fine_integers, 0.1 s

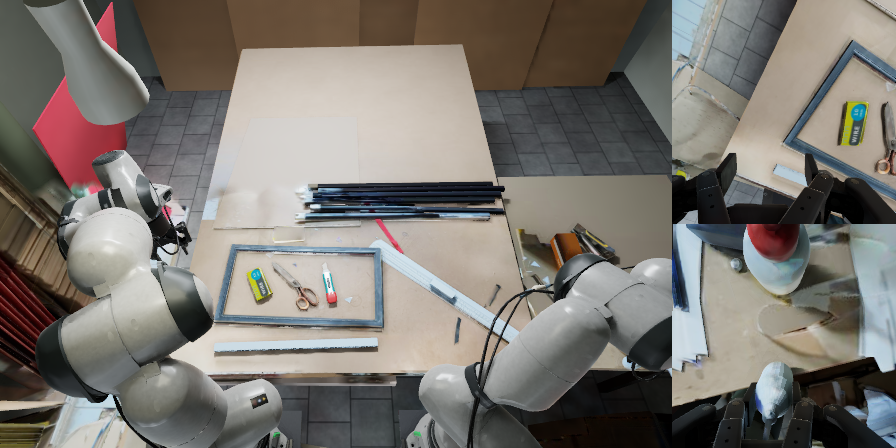R 201 -849 23, -1 1 -100, -30 -96 0, 36. L 443 482 251, -16 -8 -98, 44 -90 0, 69. Camera -87 2 1205, 55 2 -83, 0 -100 -2
20105,-84927,2263,-31020,4693,95,3631,44268,48174,25085,30126,6972,-2690,6941

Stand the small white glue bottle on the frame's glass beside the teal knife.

20075,-84757,3963,-30996,4675,145,2,44263,48173,25088,30134,6976,-2694,6907
